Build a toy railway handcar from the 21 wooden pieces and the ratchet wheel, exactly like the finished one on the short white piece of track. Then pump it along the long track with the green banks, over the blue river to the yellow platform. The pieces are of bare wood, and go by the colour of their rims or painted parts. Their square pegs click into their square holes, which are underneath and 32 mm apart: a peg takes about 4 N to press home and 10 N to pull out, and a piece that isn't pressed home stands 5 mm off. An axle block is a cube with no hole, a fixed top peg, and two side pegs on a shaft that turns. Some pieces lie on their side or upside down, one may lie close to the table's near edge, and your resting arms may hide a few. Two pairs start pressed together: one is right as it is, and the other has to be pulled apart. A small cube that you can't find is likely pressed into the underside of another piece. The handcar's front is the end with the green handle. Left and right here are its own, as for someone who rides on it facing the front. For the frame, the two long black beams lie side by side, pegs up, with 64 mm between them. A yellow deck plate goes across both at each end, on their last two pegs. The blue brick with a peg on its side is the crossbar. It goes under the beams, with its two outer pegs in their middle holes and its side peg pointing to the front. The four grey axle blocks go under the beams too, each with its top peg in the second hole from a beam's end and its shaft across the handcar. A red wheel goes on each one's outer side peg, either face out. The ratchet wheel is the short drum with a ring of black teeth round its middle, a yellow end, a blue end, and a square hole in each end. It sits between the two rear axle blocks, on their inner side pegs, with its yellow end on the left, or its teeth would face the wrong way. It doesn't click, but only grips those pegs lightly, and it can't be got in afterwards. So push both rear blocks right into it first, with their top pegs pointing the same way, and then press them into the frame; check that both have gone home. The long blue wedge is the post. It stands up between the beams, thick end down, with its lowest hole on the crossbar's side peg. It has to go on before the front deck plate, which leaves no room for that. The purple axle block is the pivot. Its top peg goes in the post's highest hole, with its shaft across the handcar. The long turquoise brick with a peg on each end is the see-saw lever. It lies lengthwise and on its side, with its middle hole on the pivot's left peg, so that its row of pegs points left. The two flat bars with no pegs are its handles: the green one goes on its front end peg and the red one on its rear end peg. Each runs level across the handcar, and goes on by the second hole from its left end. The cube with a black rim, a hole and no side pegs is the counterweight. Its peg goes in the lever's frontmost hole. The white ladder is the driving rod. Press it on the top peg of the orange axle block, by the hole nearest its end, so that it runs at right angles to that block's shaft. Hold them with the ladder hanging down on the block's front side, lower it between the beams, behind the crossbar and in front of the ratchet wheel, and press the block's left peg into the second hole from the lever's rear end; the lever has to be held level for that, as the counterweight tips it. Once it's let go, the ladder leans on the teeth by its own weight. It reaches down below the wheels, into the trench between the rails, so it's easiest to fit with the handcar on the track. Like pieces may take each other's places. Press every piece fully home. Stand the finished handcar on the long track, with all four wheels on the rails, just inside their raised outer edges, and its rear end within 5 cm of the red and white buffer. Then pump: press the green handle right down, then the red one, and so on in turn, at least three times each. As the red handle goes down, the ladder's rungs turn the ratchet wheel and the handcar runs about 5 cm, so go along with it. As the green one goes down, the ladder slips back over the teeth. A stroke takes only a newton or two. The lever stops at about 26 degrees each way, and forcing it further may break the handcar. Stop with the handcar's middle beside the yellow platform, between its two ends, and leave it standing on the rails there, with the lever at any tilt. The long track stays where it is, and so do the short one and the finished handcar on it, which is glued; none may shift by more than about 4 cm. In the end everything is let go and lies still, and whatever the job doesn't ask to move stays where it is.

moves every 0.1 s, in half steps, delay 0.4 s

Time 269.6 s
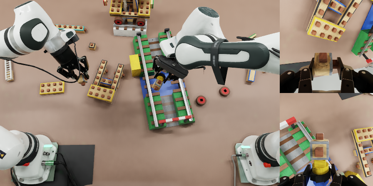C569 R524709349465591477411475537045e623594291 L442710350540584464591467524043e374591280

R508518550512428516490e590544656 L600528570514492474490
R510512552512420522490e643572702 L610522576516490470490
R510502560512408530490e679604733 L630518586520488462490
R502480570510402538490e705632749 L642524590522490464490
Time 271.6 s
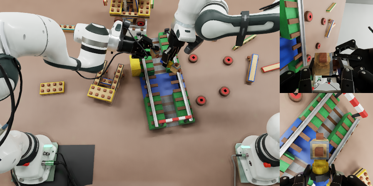C569 R532713369478591466440460431045e656632346 L521707383593537498537408515043e407605312

L506506502
hold
L500496500
R504500500 L498494500
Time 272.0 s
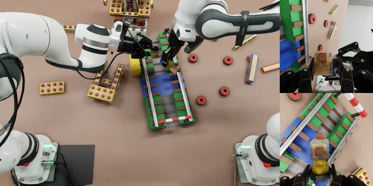C569 R532713369477591464441458431045e657634346 L521710384592540499539409515043e408606313

R504500502 L496496498
R504502502 L496496498
R504502502 L496496498
R504500500 L496496498
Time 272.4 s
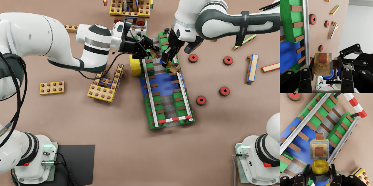C569 R532713369477590464441458431045e657634347 L522711384592540499539409515043e409607314

L496496498
L496496498
L496496498
L496496496504506492490
L496496494506510486490
L494498492510514478490
L492504490510516474490
L496510490506512480490
L504512490504508488490
L510510490502504494490
L514504486
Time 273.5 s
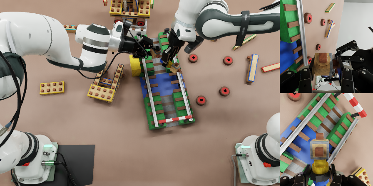C569 R532713369477590464441458432045e657634347 L522709384594534497534407511043e408607314

L516504486
L514504486
L512506488
L512506490
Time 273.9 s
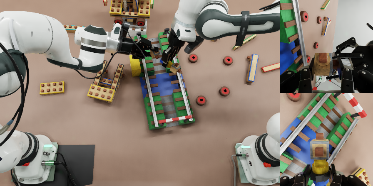C569 R532713369477590464441458431045e657634347 L521710383595529495530405508043e408608316

L510506490
L510506490
L510506492
L510506492
